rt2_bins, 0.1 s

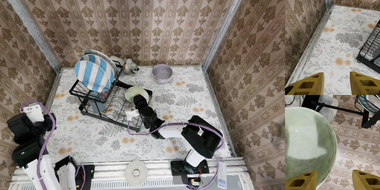R 350 -37 173, 94 31 -12, 5 23 97, 40. L 197 385 270, 80 25 -55, 30 -95 0, 30. Camera -136 -34 924, 56 -3 -83, -4 -100 1

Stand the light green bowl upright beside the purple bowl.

0 133 128 127 128 128 128 149 128 128 128 128 128 128 177
